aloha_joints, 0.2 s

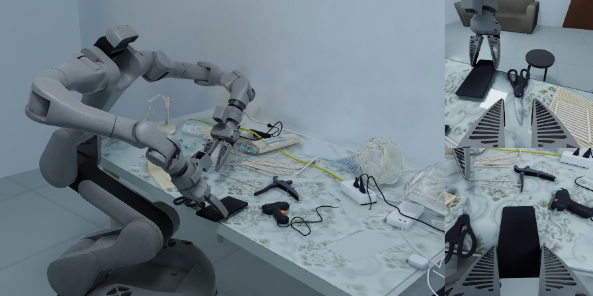R joints 97 -87 -170 -120 49 -22 37, 431 -194 30, 21 58 -79, 94 -35 0, 85. L joints 12 73 43 -132 -40 31 -61, 338 17 88, -14 -72 -68, -98 19 -1, 55. Camera 970 -1610 792, -32 88 -34, 94 34 0
[0.213, 1.268, 0.750, -2.296, -0.702, 0.547, -1.065, 0.46, 1.698, -1.527, -2.972, -2.101, 0.860, -0.379, 0.643, 0.71]

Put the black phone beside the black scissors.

[0.213, 1.268, 0.750, -2.296, -0.702, 0.547, -1.065, 0.47, 1.654, -1.535, -2.944, -2.103, 0.852, -0.377, 0.639, 0.37]
